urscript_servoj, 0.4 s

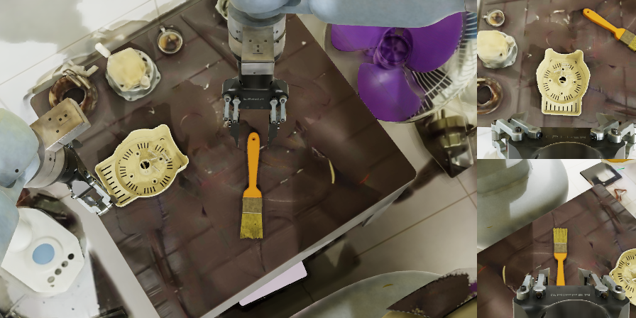R joints 13 72 -67 64 12 18 -76, 422 5 119, -39 22 -90, 49 87 0, 44. L joints -26 -41 90 -80 -40 20 43, 493 231 99, 3 -28 -96, -99 -11 0, 103. Camera 129 186 1208, 25 -13 -96, -47 -88 0
servoj([0.2305, 1.2598, -1.1749, 1.1191, 0.2012, 0.3216, -1.3281]) # right
rq_move(145) # right
servoj([-0.4561, -0.7199, 1.5675, -1.4034, -0.6913, 0.3496, 0.7488]) # left
rq_move(2) # left

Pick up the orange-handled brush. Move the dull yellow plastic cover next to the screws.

servoj([0.2651, 1.2610, -1.2435, 1.1244, 0.2472, 0.3269, -1.2933]) # right
rq_move(143) # right
servoj([-0.4888, -0.6954, 1.5674, -1.4326, -0.6869, 0.3639, 0.7722]) # left
rq_move(0) # left
